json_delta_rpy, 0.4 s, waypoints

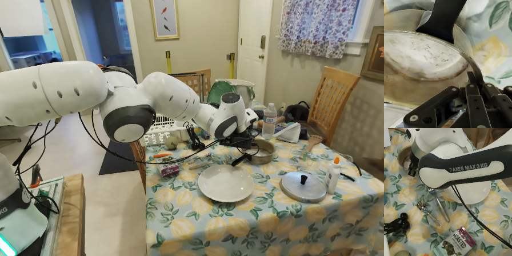R 848 195 49, 41 28 -87, -65 76 -6, 5. Camera 293 -526 591, 34 83 -44, 91 -40 -6

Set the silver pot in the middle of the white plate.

{"arm": {"position": {"x": -0.7, "y": 0.5, "z": 72.4}, "grip": 0.00}}
